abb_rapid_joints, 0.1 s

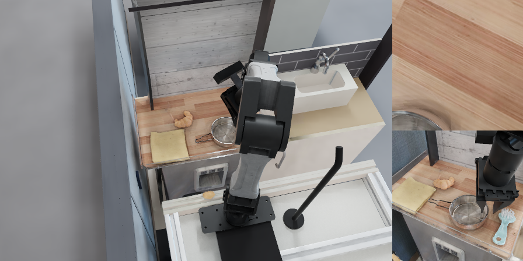R joints -21 94 57 -43 -18 -46, 269 -78 32, 25 24 -94, 46 -88 -10, 26. Camera -252 167 903, 51 -11 -85, -19 -98 1
MoveAbsJ [-20.8,93.9,56.7,-43.5,-18.1,-46.1], vmax, fine, tool0;
g_MoveTo 26.5;

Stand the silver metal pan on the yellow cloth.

MoveAbsJ [-20.7,94.6,56.8,-42.7,-18.1,-45.8], vmax, fine, tool0;
g_MoveTo 26.2;
